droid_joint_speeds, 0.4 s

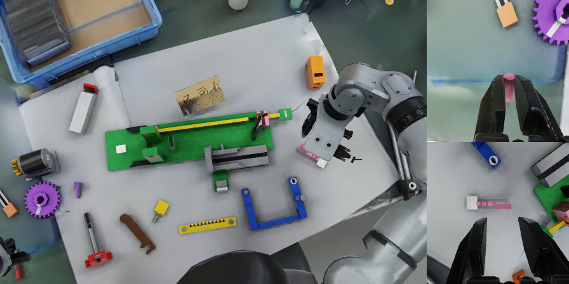R joints -95 -77 105 24 23 -50 72, 232 -222 84, -25 23 -94, 72 70 -1, 32. L joints -43 106 -52 10 -87 51 -13, 211 394 59, 26 11 -96, -3 -99 -12, 11. Camera 155 4 824, 17 -5 -98, -30 -95 0

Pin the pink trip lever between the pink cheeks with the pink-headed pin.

[0.00, 0.00, 0.00, 0.00, 0.00, 0.00, 0.00, 0.61, 0.00, -0.01, 0.01, 0.03, 0.24, -0.24, -0.13, 1.00]
